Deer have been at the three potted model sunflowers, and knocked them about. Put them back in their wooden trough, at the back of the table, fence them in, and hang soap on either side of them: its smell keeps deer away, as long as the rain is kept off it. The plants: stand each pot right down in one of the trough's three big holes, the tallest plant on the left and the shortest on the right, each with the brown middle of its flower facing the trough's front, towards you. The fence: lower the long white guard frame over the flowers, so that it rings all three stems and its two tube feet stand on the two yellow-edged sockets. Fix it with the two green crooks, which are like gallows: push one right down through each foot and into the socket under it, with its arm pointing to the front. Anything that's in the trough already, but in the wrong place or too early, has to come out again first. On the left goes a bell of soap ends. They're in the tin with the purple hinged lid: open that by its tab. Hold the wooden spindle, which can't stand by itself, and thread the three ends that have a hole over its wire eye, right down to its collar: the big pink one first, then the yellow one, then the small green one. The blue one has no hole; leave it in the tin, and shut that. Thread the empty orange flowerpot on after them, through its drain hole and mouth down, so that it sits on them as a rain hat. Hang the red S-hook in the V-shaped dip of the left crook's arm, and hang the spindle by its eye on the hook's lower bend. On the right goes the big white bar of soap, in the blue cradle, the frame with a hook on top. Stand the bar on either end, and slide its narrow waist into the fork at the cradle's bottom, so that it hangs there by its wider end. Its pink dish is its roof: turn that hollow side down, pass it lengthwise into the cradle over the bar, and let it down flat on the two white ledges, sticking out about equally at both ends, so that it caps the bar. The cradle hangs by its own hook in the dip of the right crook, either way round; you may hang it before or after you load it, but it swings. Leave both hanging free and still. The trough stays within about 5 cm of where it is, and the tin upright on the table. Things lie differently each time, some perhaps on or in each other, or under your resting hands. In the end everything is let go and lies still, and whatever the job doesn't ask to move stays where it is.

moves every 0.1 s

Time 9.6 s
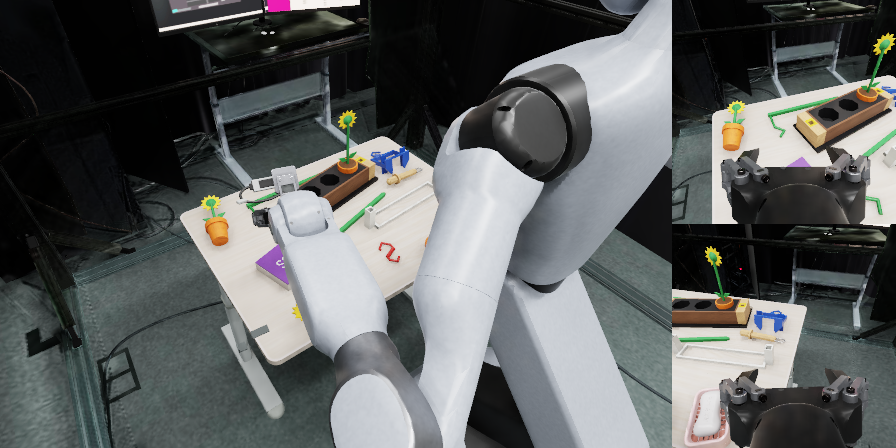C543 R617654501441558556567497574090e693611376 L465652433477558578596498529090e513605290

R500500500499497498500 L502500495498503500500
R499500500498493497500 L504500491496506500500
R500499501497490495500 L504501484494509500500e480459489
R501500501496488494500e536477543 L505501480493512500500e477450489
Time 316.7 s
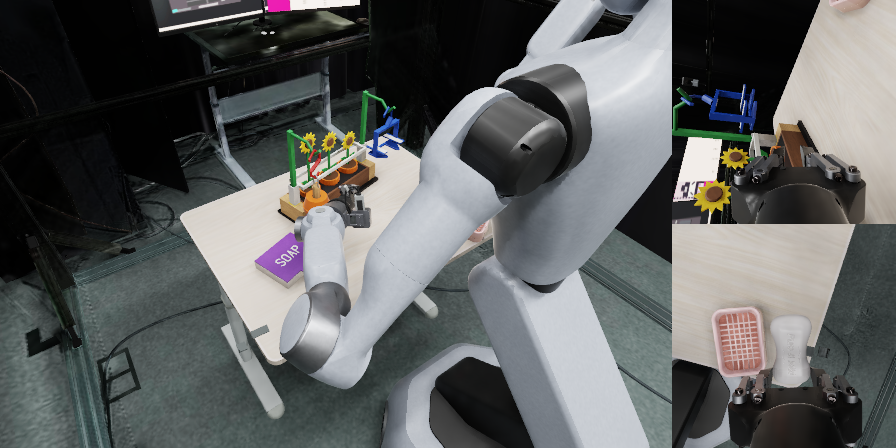C543 R605679485507599508560490579050e649529496 L511678485530533589508592463021e494628331

R515487524507503504490
R519485527508504504490e543494484
R513489519505503502490e530497489
R512490518505503502490
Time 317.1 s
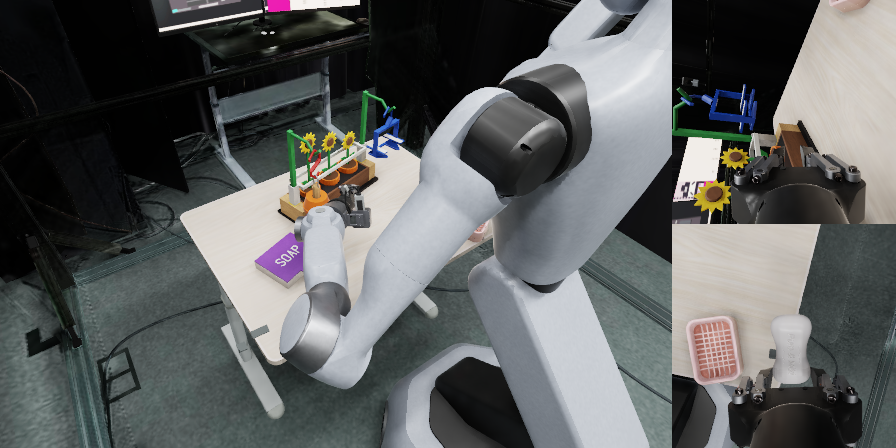C543 R611674493504599515564486576050e661527491 L511678485530533589508592463021e494628331

R515487525508503504490
R519485528509504505490
R513489518505503503490
R512490520506503504490
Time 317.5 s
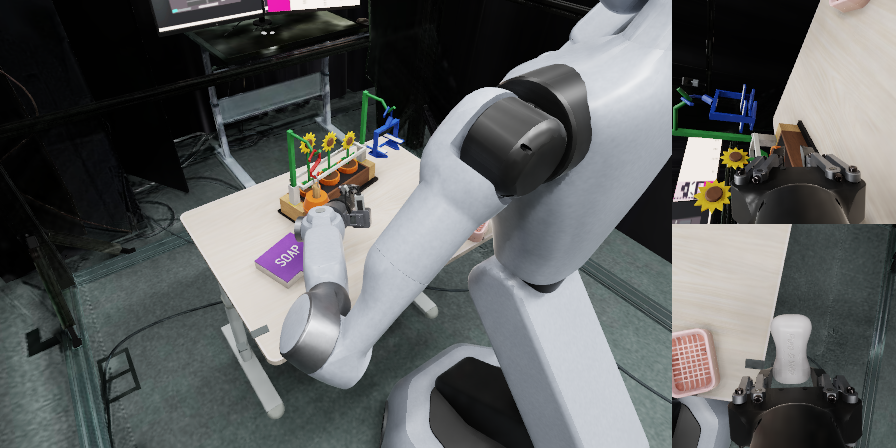C543 R618669504499596527568481571050e674524483 L511678485530533589508592463021e494628331

R515488527509503505490
R519488528510505506490
R512492518506503504490e521501484
R513494519507503505490e520502484
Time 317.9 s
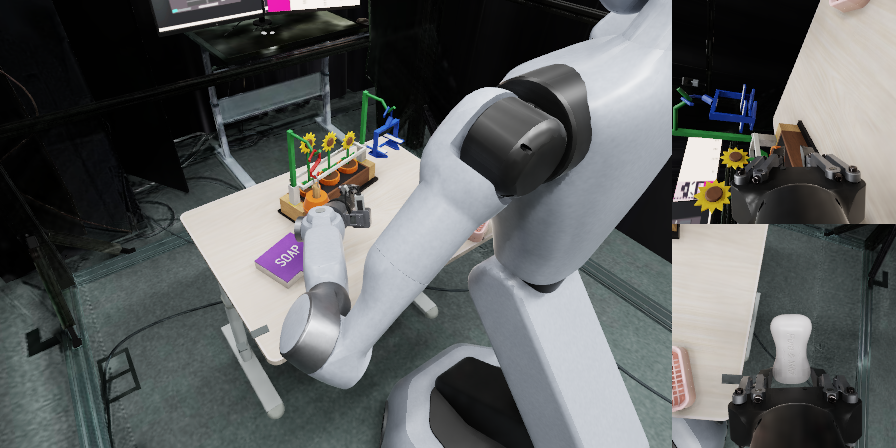C543 R624665513494592538573478565050e683524476 L511678485530533589508592463021e494628331

R515492528512504508490
R515495522509504506490
R512501518509503508490
R510503522514503511490
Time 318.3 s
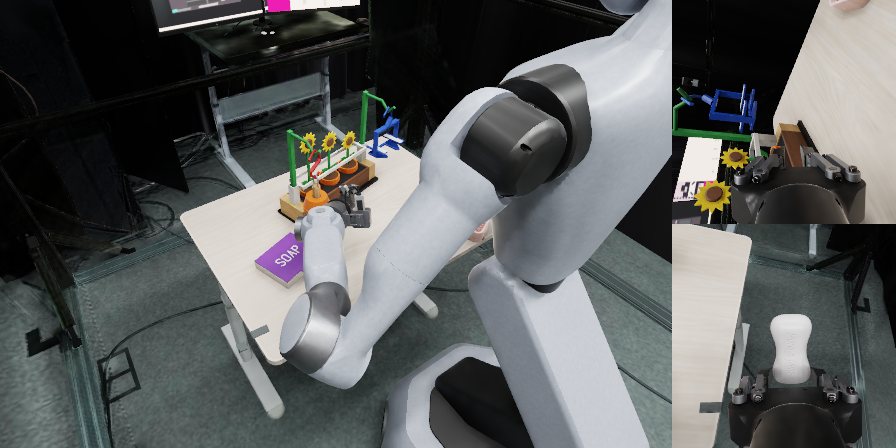C543 R628664523484583553578478558050e689526472 L511678485530533589508592463021e494628331

R507512514514503512490
R499516508513502513490
R486518501510500513490
R475515498509498512490
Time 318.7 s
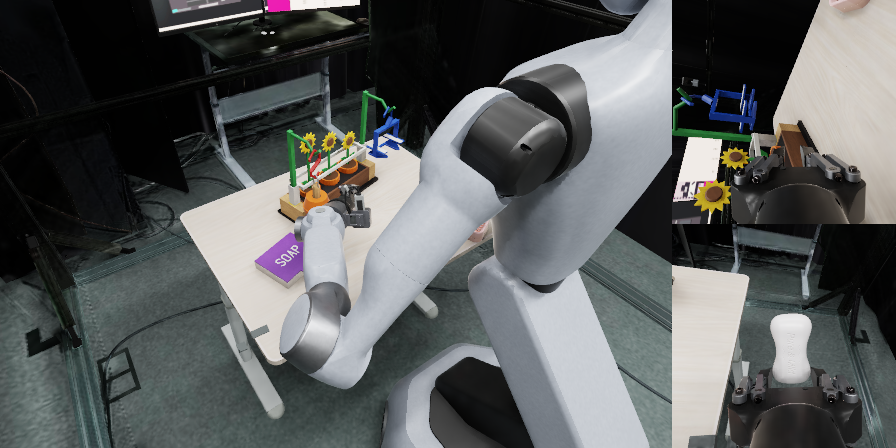C543 R625669525472569566582482554050e696540472 L511678485530533589508592463021e494628331

R477509499507499509490
R477507499506499507490
R469504500506498508490
R467506497505498508490
